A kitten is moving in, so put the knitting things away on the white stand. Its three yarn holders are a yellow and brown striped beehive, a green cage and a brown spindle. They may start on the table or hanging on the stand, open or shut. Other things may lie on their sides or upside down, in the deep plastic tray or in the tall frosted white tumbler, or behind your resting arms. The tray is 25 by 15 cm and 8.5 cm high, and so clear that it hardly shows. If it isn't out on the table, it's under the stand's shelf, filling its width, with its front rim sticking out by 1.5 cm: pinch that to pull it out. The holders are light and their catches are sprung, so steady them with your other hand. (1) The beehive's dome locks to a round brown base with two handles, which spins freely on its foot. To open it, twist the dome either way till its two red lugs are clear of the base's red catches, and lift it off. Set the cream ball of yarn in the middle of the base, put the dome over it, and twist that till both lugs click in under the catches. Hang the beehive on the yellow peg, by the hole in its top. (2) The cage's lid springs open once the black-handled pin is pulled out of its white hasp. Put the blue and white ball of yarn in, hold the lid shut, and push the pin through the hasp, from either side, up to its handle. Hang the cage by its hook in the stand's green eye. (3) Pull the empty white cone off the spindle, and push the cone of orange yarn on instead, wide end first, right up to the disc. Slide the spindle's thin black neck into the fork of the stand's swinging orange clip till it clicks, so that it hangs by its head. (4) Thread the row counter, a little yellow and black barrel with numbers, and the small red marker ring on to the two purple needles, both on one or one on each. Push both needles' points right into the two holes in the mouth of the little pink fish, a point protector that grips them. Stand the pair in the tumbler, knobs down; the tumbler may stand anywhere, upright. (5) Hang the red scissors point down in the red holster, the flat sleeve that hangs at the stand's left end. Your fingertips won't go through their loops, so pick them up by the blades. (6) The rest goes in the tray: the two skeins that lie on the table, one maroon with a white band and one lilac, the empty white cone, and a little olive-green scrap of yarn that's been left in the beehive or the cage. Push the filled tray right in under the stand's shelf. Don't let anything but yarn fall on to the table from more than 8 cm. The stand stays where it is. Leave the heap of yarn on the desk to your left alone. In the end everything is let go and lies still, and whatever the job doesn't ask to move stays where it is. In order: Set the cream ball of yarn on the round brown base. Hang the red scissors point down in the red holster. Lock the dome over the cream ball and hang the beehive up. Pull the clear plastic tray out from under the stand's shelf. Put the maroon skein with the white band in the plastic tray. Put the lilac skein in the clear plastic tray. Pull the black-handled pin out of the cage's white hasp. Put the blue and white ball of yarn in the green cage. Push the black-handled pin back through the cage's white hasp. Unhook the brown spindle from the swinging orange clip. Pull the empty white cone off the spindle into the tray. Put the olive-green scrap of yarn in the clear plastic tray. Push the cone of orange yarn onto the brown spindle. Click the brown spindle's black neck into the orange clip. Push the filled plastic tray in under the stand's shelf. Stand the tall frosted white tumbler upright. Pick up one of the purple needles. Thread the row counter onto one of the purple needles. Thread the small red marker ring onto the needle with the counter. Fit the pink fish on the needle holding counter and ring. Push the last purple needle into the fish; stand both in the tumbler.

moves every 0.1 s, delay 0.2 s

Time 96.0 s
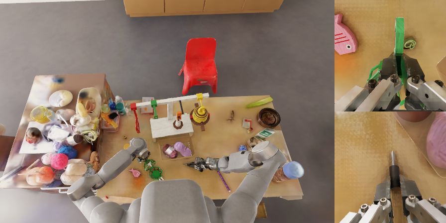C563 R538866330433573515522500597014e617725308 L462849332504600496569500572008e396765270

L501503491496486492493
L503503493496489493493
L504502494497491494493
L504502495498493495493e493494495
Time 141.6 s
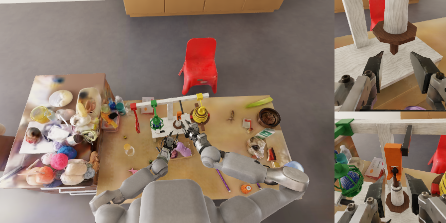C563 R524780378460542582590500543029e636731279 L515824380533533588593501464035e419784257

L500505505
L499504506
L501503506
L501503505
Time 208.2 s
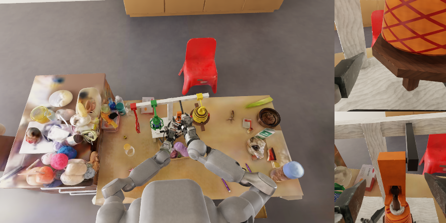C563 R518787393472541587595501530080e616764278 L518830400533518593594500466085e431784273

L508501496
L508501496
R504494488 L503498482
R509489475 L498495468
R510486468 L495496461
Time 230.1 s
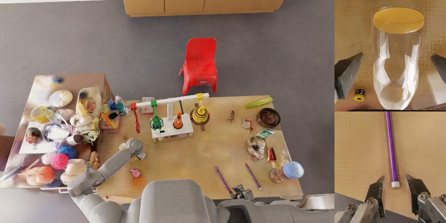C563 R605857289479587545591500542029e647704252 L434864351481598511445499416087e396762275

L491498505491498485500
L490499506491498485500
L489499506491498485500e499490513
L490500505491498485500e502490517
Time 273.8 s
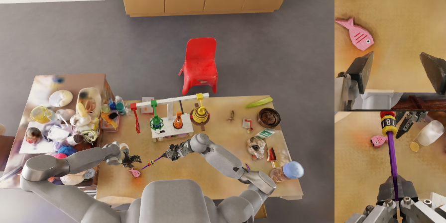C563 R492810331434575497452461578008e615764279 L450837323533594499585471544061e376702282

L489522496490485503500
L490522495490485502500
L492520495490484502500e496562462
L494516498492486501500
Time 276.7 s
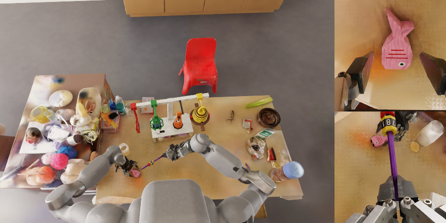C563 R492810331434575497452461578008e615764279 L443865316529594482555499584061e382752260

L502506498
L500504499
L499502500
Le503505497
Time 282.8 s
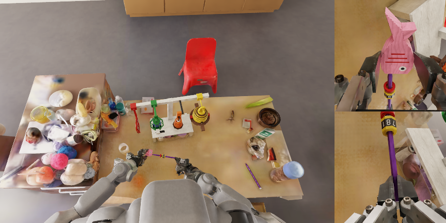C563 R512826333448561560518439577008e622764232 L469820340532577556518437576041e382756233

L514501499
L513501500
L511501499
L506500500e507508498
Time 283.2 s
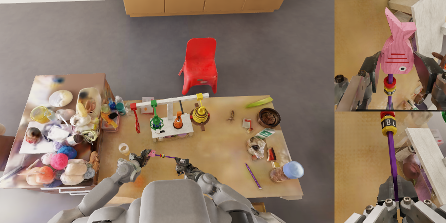C563 R512826333448561560518439577008e622764232 L474821339532577556518437576041e385759234

L507500500e507508497
L507500500
L507500499
L507500499
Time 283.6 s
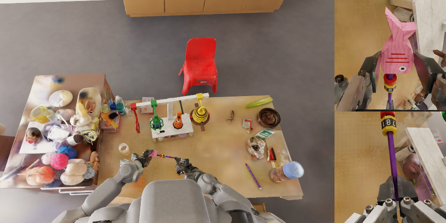C563 R512826333448561560518439577008e622764232 L476821339532577556518437576041e387762234

L508500499
L507500500
L504499500e506506497
L503499500e505505496
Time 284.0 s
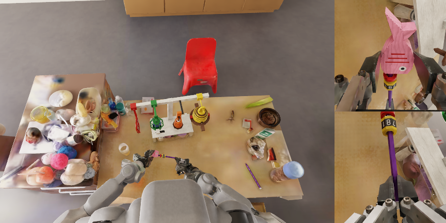C563 R512826333449561560518439577008e622764232 L478822339531577556518437576041e389764234

L503499499
L503499499
L503499499
L503499500
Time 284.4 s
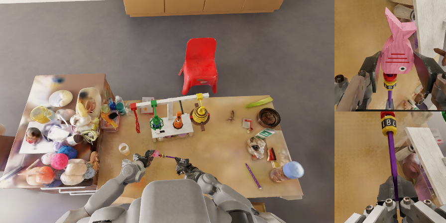C563 R512826333449561560518439577008e622764232 L478822339531577556518437576041e390765234

L503499500
L503499499
L503499499
L503499500
L503499500
L503499499
L503499499
R500499500500500501521 L503499500
R500499500500500501521 L503499500
R502501501500501499517 L503499499
R505503502500501498506 L500500500
R504502501
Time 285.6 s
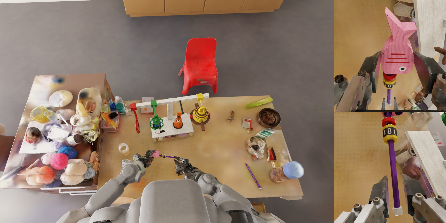C563 R511825333447560560518439577026e623764231 L479822339532577556518437576041e390765234

R504502502
R505503502
R515496494499502499500
R525488486
R531485482499502499500
R522492488
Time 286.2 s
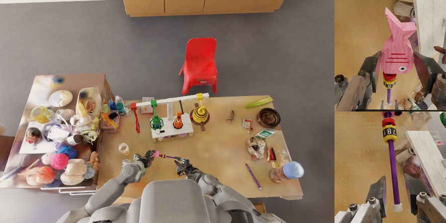C563 R514822329447560560519440578027e625760229 L479822339532576556518437576041e390765234

R527503492498504499500e509481483
R535508494497507500500e509478480
R542512493495508499500
R531510495497505499500
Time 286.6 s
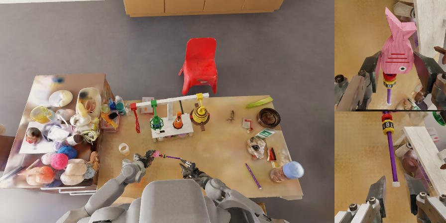C563 R525821324449561560525444579027e631749223 L479822339532577556518437576041e390765234

R531510496497505499500
R538513495495507500500
R543515495496507499500
R533512496497505498500e504483489
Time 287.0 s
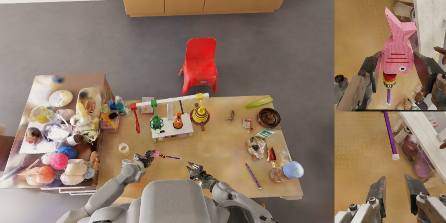C563 R535823322451563561532448579027e634741219 L479822339532577556518437576041e390765234

R533512495496505499500e502484488
R537512495496507500500
R544515494495508499500
R532512495496506499500
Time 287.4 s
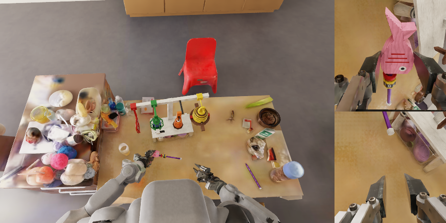C563 R546826319455565561539453579027e636734215 L479822339532577556518437576041e390765234

R533511496497505498500
R537512494496506500500
R544515493495508499500
R534512495496506498500
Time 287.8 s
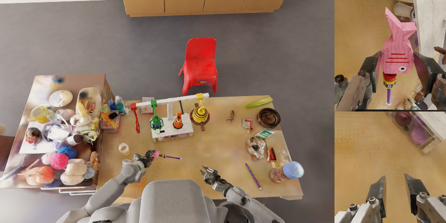C563 R560830316458567561548459578027e637727211 L479822339532577556518437576041e390765234

R532510496497505499500
R537511495496506500500
R544515492495508500500
R533511495496506499500e495496488
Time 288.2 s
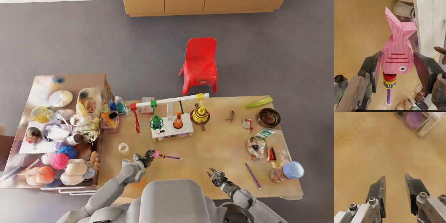C563 R569832314461569561553463576027e636723208 L479822339532577556518437576041e390765234

R533511494496506499500
R538511495496507500500
R544514492495508499500
R533510495496505499500
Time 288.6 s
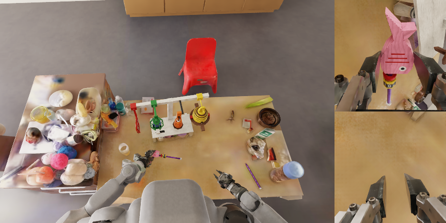C563 R583836311465572560561470573027e635720204 L479822339532577556518437576041e390765234

R532510495496505499500
R538511494496507500500
R543513492495508500500
R533510494496506499500
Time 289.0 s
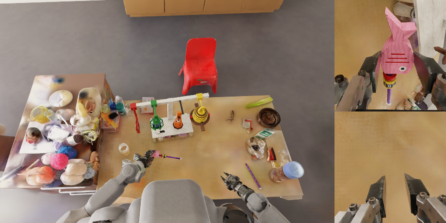C563 R592839309467574559567474570027e634718202 L479822339532577556518437576041e390765234

R533509495497505499500
R537511493496506500500
R545513491494508500500e496503494
R533509494496506500500e496504495
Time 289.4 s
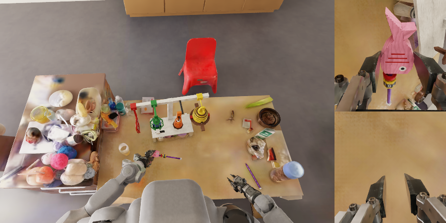C563 R604842306470576557572479566027e633718201 L479822339532577556518437576041e390765234

R534508497497506499500
R536510494496507500500
R543512493495508500500
R532508495496505500500
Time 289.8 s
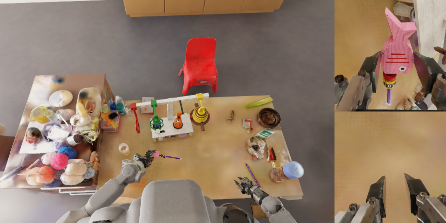C563 R616846303473579556578484560027e633719200 L479822339532577556518437576041e390765234

R532508496496505499500
R537509496496506500500
R543511494495507500500
R533508496496505499500
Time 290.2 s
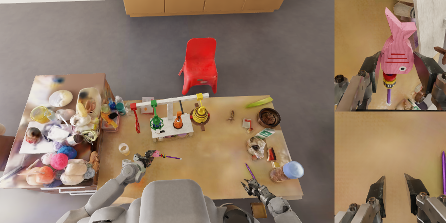C563 R627849300475581553583490555027e633719201 L479822339532577556518437576041e390765234

R532508496496505500500e500507502
R536509494496507501500e500509503
R543510494496508500500
R532508494496506500500
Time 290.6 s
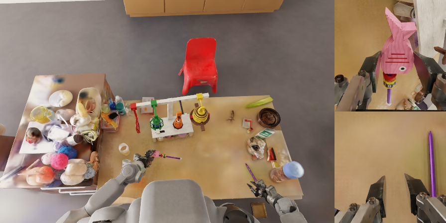C563 R639852298477583551587494549027e634721203 L479822339532577556518437576041e390765234

R527507495496505499500
R524507495496504500500
R523506495497504500500
R520505496497503499500
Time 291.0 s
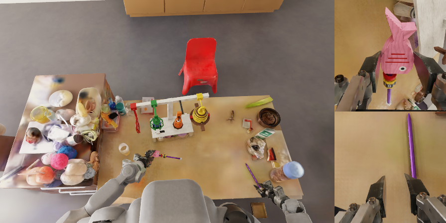C563 R648854296479585549590498543027e634723204 L479822339532577556518437576041e390765234

R516505496497503500500
R514504498498502500500
R513504497498502499500
R511503497
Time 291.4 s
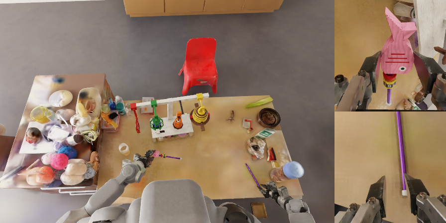C563 R653856295480585548592500540027e635724206 L479822339532577556518437576041e390765234

R510503498498502500500
R511503498
R511502498
R509502498499502499500
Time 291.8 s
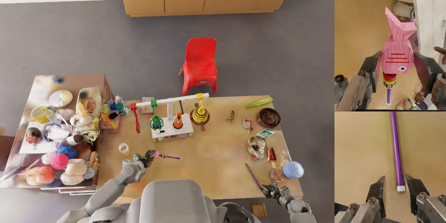C563 R656857294480586547592501539027e635725207 L479822339532577556518437576041e390765234

R506502498
R505501498
R504501498
R504502498
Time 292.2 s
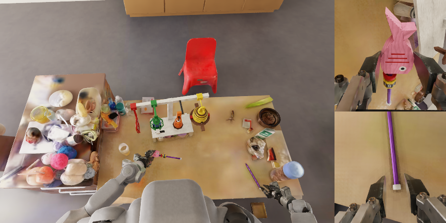C563 R657857294480586547593500538027e635725207 L479822339532577556518437576041e390765234

R504501498
R504501498
R504501498
R504501498
R504501498
R504501499
R503501499
R502500499
hold
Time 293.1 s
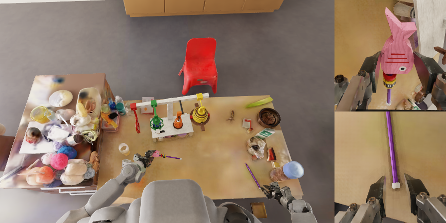C563 R658857294481586547593500537027e635726208 L479822339532577556518437576041e390765234

hold
R499509505
R497516509
R496517509
R497513508
R498511506
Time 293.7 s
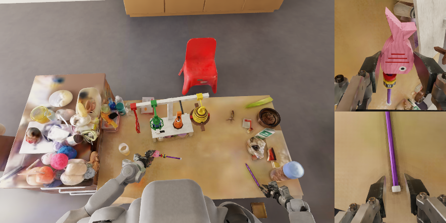C563 R657862296481586547593500537027e635729209 L479822339532577556518437576041e390765234

R499509505
R499507504
R500506502
R500506502
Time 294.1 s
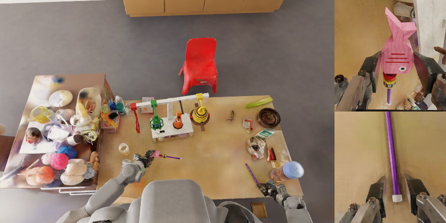C563 R656865298481586547593500537027e635732212 L479822339532577556518437576041e390765234

R499506501
R499506502
R500506501
R500504500
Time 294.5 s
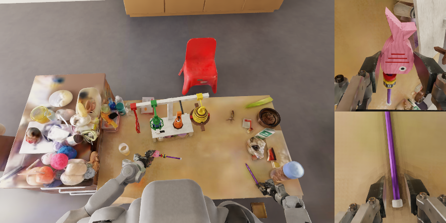C563 R656867299481586547593500537027e635734213 L479822339532577556518437576041e390765234

R500503499
R500503498
R499503497
R499503496
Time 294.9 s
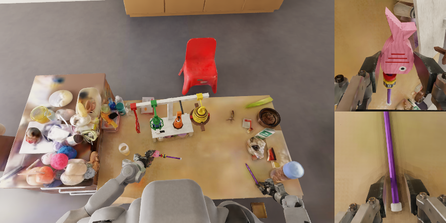C563 R656867301481586547593500537027e635735213 L479822339532577556518437576041e390765234

R499503496
R499503497
R499503496
R499503496
R499503496
R499503496
R499503496
R499503497
R499503496498500500473
R499503496498500500473
R499502497499499500483
R499501499500499500494
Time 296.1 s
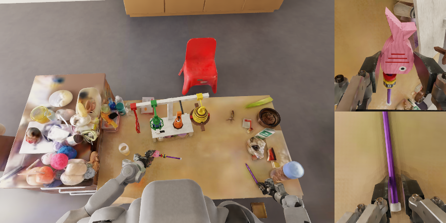C563 R656868300482587547593500537007e635735213 L479822339532577556518437576041e390765234

R499501498500499500494
R500501498499500500494
hold
hold
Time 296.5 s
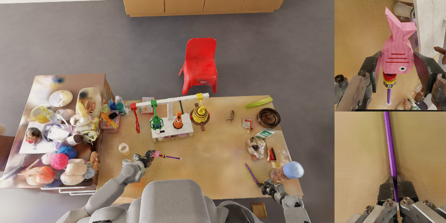C563 R656867300481586547593500537007e635735213 L479822339532577556518437576041e390765234

hold
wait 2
R493488500500498501493 L508499501503504500490
R485475501 L516498502507508500490
R484469504501497501493 L517499501506509500490
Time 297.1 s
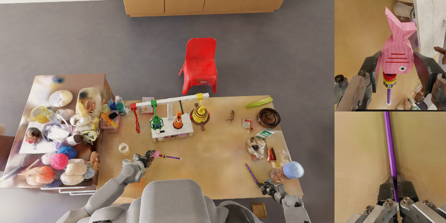C563 R654867299480587546593501538007e635733213 L480821339534575557519436574041e390765234

R475477506502495502493 L515501499505508500490
R468485506501495503494 L515499502506508500490
R464487506501495504494 L516500500506508500490
R477490506502497503493 L510500500504505500490
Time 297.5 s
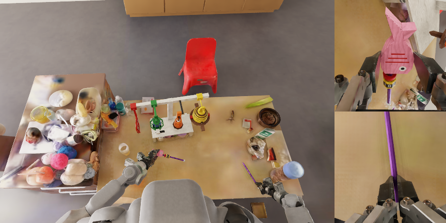C563 R645858300476586545591504542007e636726210 L487820340541570559528429565041e390765234

R477491506502497503494 L511500500504506499490
R470489506501496503494 L515498502506508499490
R463487507501495504494 L515500501506508500490e504504500
R475491506502496502494e497502495 L510501500503505500490e504504499
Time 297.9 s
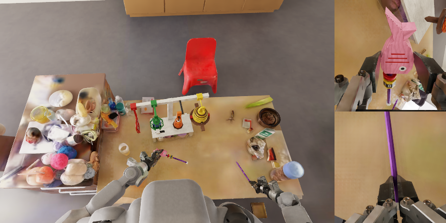C563 R634854302470585544588507547007e636725208 L492819341548564560533424556041e390765234

R476491505502496502493e497503494 L511500500503505500490
R470489507502496504494 L514498502506507500490
R464487508502495504493 L517498502506508499490
R477491505501497502493 L511501500503505500490
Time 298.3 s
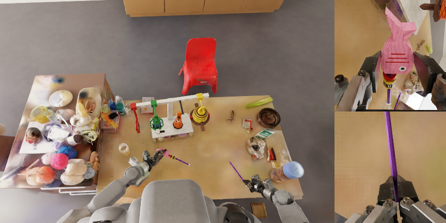C563 R622851303464583543585510553007e636724207 L497819341554560560538420546041e391766235

R476490506501497502494 L511500501504505500490
R470489507501496503494 L516498501506508499490
R463487508502494504494 L516499502506509500490
R476491505502496503494 L510500502504505500490
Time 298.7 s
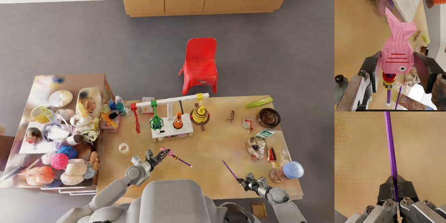C563 R611848305459581541581513557007e636724207 L503818341560555558541417536041e391767237

R475491505501496502494 L511499502504505500490e505505502
R469489506501495503494 L515499500505508500490
R462487507502494504494e499506501 L516498502506508499490
R475491505502497503494e498506499 L510500502504505500490
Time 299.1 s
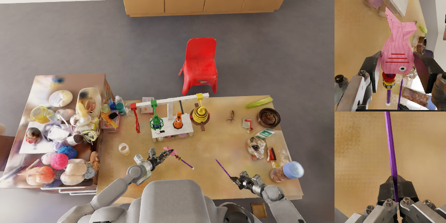C563 R600844306453579539577515562007e636724208 L508817342566551555545414526041e392768239

R474490506502497503494 L505501500
R469490506501496503494 L502499500
R462487507502495504494
R475490506502496503494
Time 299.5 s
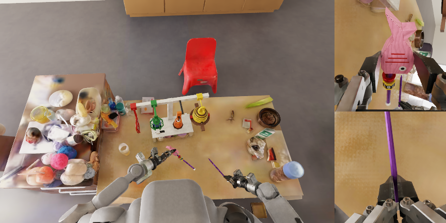C563 R589841307448577537573517566007e636725209 L511817342568549554546414521041e393769240

R475491505501496503494
R469489506501496503494
R462486507502495504494e500510506
R474490506502496503494e499509504
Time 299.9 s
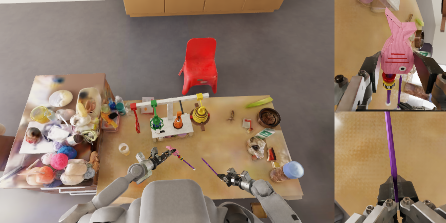C563 R577838309443574535569520570007e637726211 L511817342568549554546414521041e393769240

R475490506502497503494
R469490505501496504494
R464487506501495504494
R475490506501496503494
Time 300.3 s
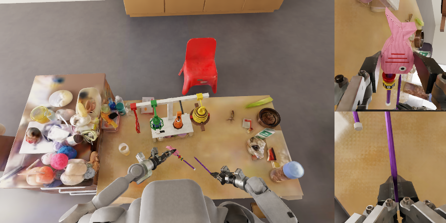C563 R566834310438571532564522574007e637729214 L511817342568549554546414521041e393769240

R479491506502497503494
R480493505502497502494
R481492505501497502494
R484493504
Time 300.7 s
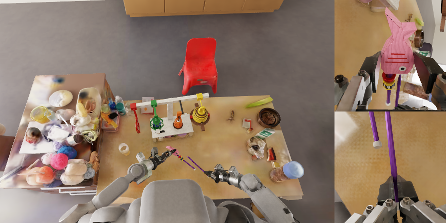C563 R556831312434569530559523577007e638732217 L511817342568549554546414521041e393769240

R488494504501498501494
R489495503
R492495504501499501494e498506500
R492496503
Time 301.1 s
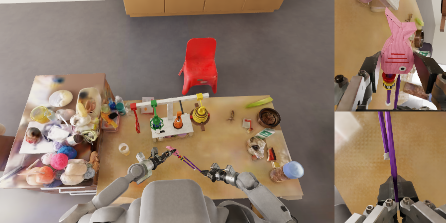C563 R552830312433568528557524579007e638733219 L511817342568549554546414521041e393769240

R493496503501499502494
R493496503
R494496504
R495497503
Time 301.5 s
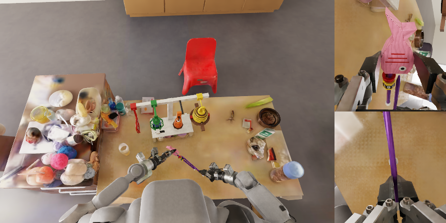C563 R549829313431567527555524580007e637735219 L511817342568549554546414521041e393769240

R496497503
R498498503
R499498503
R499498502
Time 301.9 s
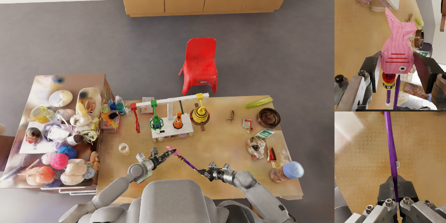C563 R548829313431567527555524580008e637736220 L511817342568549554546414521041e393769240

R499498502
R499499502
R499499502
R500499502
R500499502
R500499502
R500499502
R500499502
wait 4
R495497504501499500493
R491495508500498499493
R489495508
R489494507
